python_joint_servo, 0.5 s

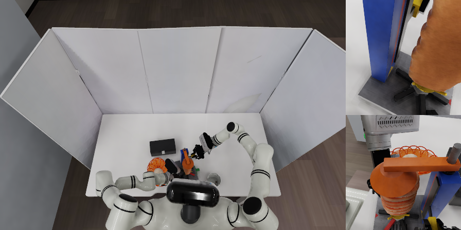R joints 62 90 -139 -40 124 71 -96, 355 -50 133, -17 60 -78, 96 27 0, 12. L joints -27 -94 156 100 154 36 147, 244 21 30, 24 -51 -83, -77 -62 16, 0. Camera -84 42 1311, 52 3 -85, 2 -100 -2
right.servo_j([1.083, 1.573, -2.429, -0.702, 2.157, 1.241, -1.677])
right.gripper.move(0.012)
left.servo_j([-0.463, -1.648, 2.731, 1.752, 2.684, 0.630, 2.573])
left.gripper.move(0.000)

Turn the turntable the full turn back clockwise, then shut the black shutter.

right.gripper.move(0.000)
left.servo_j([-0.684, -1.553, 2.853, 1.659, 2.598, 0.476, 2.757])
